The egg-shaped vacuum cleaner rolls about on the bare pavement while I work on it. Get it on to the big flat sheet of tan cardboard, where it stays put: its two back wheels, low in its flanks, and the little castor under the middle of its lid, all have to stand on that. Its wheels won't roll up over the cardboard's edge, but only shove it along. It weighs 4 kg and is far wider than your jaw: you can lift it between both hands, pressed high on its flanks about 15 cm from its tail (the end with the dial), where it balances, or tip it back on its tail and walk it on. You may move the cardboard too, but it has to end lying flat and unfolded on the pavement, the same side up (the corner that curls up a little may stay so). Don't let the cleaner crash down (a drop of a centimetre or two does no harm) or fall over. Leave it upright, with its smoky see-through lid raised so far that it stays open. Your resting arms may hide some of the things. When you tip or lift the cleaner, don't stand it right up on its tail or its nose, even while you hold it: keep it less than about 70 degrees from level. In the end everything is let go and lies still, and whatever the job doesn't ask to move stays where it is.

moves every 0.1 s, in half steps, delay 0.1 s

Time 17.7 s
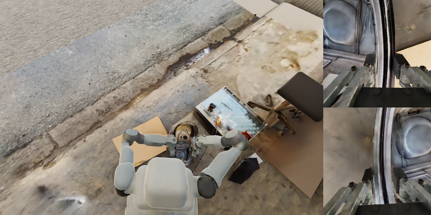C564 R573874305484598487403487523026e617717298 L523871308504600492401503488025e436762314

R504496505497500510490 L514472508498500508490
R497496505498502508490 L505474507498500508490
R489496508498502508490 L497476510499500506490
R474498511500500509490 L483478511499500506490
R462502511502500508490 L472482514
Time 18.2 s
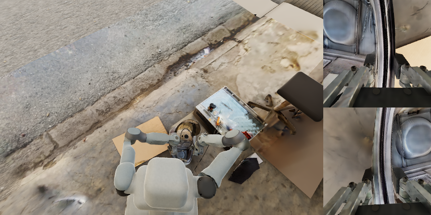C564 R573872306478596485404482523026e617716298 L523867309498599489401496487025e440760316

R447504514503500506490e472504526 L456486514503500504490
R438502516e466504534 L447488514e464466515
R437502515 L444490515e461462513
R435502514 L443490516501500503490
R434502516501498503490 L440492517
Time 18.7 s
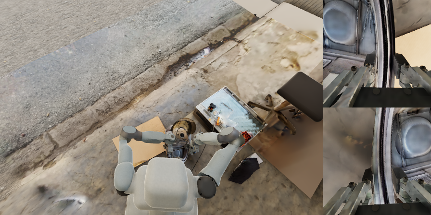C564 R561873310476596486405480523027e611717304 L511866312496599490401494486025e432755317

R435502514 L441492516
R433502513e455506532 L441494516
R434502516501498503490e452506533 L443494516
R436500517 L443492516500498500490e457466499
R436500517 L443492516e457466499
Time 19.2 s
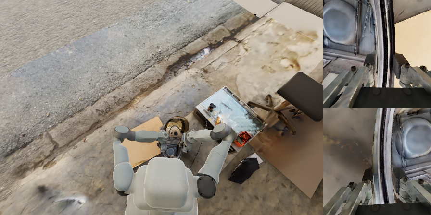C564 R546873313476596485404479521026e601719311 L496866315495599490401494485025e419750316

R432502520 L439492519
R432502520501498503490 L442494518
R435502519e446506527 L442494518
R438502516e447502526 L446492516500498500490
R458502514 L466492511
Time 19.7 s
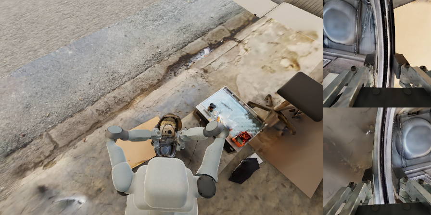C564 R531873317476596485404479520027e591721316 L481866319495599490401494484025e409745313

R468500512502498501490 L475494509
R469500510 L475494512
R464500512500500500490 L473494512
R476502510 L484494509
R479500509 L486496508499500497490
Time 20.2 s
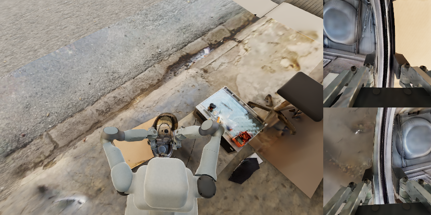C564 R525872319477596484404480519026e585721319 L474866320496599490402494483025e403742311

R481500505500500500490 L489496508
R478500506 L486496508
R483500506498500499490 L491498509499500497490
R485498506496500498490 L493498508498500495490
R487498507497500496490 L493500508498500495490
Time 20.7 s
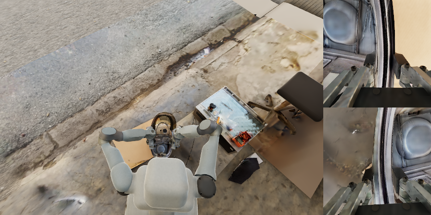C564 R522872320480596483403483519026e582721320 L472866321499599488401497483025e401742309

R486498508500500496490 L493502508497500494490
R485498510501500494490 L493504508499500493490
R484498509503500495490 L492506507501498494490
R483498511e497506501 L491504509
R483498511e504508497 L491500511
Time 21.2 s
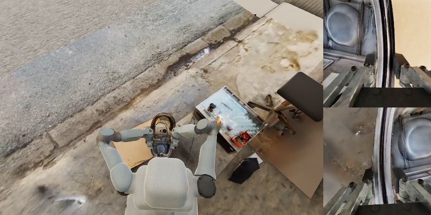C564 R523872319486597481402490519026e578721321 L472867321505599486401503484025e398741308

R483498511 L491500511
R483498511 L491500511
R483498511 L491500511
R483498511 L491500511
R483498511 L491500511
R483498511 L491500511
R484498507502502501490 L493500508501498498490
R488496505501502498490 L497502505501498494490
R489494503502500496490 L497502505502498492490
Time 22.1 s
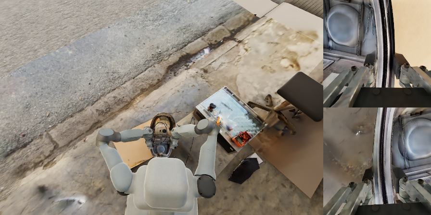C564 R523872319487597481402491519026e578722321 L472868320506599486401504484025e397741307

R489490503503498495490 L497500505502498492490
R487486502502498492490 L494500506501498489490
R486486501502500492490e497504501 L494498506501500489490
R480486496501502494490e503508499 L489498508502502492490
R476488489500506496490 L484496507502504492490
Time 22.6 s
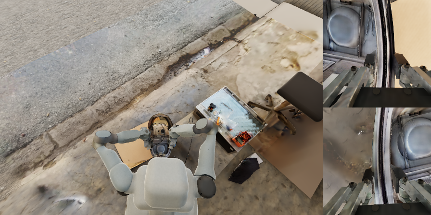C564 R522869319495598482402498519026e576721322 L471868320515598486402512484025e392741303

R468490480502510496490 L477498508502510492490
R463492473503514495490 L473500508504514493490
R456496464502518496490 L467500509505518496490
R451496461503520499490e502528496 L465498513504520497490
R449498460502522501490e505534496 L464496515503522499490
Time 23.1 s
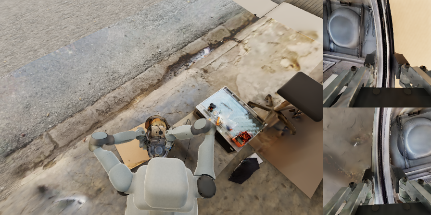C564 R515867313498599484405503532026e574723322 L465869319518597486402518497025e388738300

R446498461499522502490 L467494518501522498490
R447498464498522504490 L469494519501522498490
R446498466499522502490 L470494522503522499490
R443500466499524502490 L470494525503522499490
R442498468499524502490 L472494526503520499490e511468522
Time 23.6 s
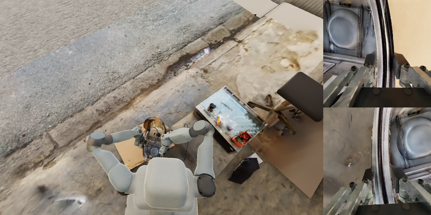C564 R503867304495599485414503551026e572730321 L455869320515597482403518518025e387735299

R441498470501522503490 L474494527503520499490e516462529
R440498472501522503490 L473494528503522499490
R460498482499514502490e476508503 L487494523503514499490
R466500483499512502490e473500503 L493496521503510499490e517474523
R467502486502512501490 L493496521504512497490e523468529
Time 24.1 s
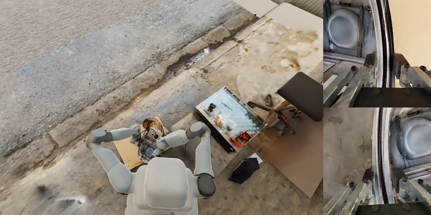C564 R492867299492599487424502565026e568736321 L448869323511597480408518534025e388730303

R473502487501508503490 L498496520503508499490
R478502490500506504490 L504494518503506499490
R480504491500506504490e485496503 L504494518504506500490
R486506492502504505490e486492504 L509494516507504504490e530468533
R499510497505500507490 L516494516508500507490e540462540
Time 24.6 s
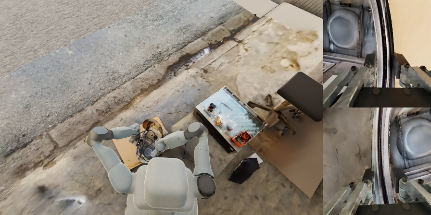C564 R487868297489599489429500570026e565737321 L445870324508598480410516540025e391726306

R503512499505500507490 L517494514508502507490
R501510498506500506490e500496500 L517494514510502503490
R501510498504500505490e494492503 L517494514510500503490
R502504501 L515494515e529476523
R500506500504500502490 L513496514e531474526
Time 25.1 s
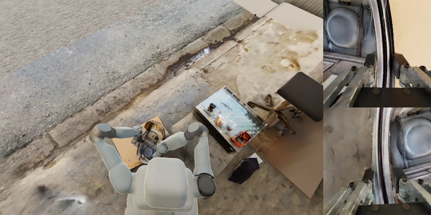C564 R488871296485599492429495570026e565736321 L446870324502599485409508541025e396722311

R497508501505500503490 L510498515507502499490
R497510501505500503490e489498503 L512500516509500500490
R499504502e489494503 L512498516507500499490
L511496517e510492508
L509496516e510492508
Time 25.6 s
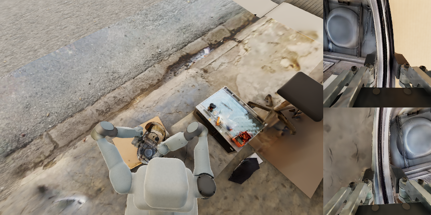C564 R489873296484598494429492570026e564736321 L446871324501599487409506541025e400720314

L509496516
L509496516
L509496516
L509496516
L509496516
R498500504502500501536 L509496516503500499537
R498500504502500501536 L509496516503500499537
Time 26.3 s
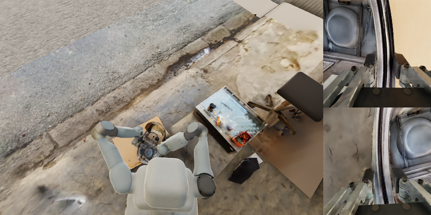C564 R489873296483598495429492570027e564736321 L446871324502599488409507541026e400719315

R497500501500500500531 L507496513503500499532
R505506491498500499513 L501498503500500500513
R503506495
R503504495
R504502497
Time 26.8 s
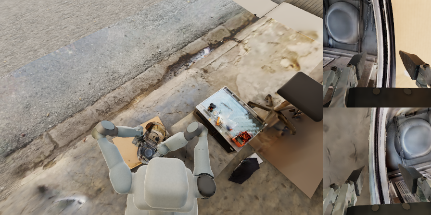C564 R488872297483598496429491570061e564735321 L448870326502599489409507541060e401718315

hold
R504480500 L499478502
R508458502 L499458506
R512422507500500500509 L498424512503500499510
R516400504500500500509 L495402513501500498510
R520398502502500501510 L486396522501500498510e484410480
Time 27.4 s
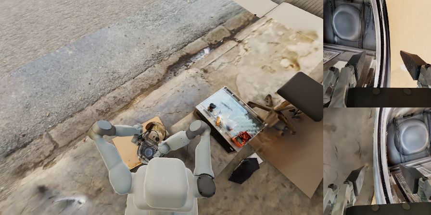C564 R491863297484599495429492570065e568728322 L447859327502599489409506541065e398711313

R526404494502500501505e534414500 L472400530502500501505e489408478
R535418487e534420496 L448410536
R540428486 L441418541
R527460488 L460454526e491456479
R508486493 L488484514e507474499
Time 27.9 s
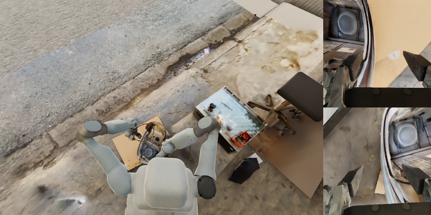C564 R498843295483598496430491570072e577711322 L438837335502599489409506541073e392694306

hold
hold
hold
hold
hold
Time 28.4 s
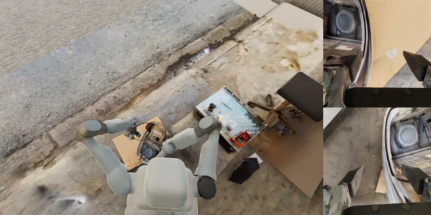C564 R499842295483598496429491570072e578710321 L437836335502599489409506541073e393691305

hold
hold
hold
hold
hold
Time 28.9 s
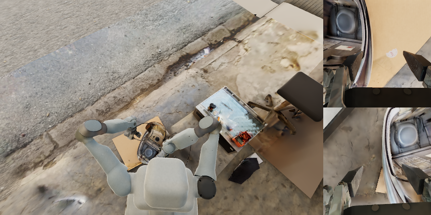C564 R499842295483598496430491570072e578710321 L437836335502599489409506541073e393691305

hold
hold
hold
hold
hold
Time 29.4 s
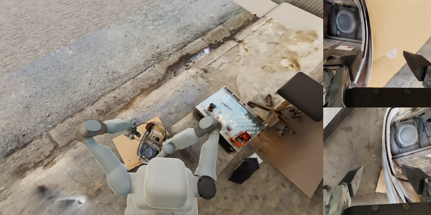C564 R499842295483598496429491570072e578710321 L437836335502599489409506541073e393691305

done
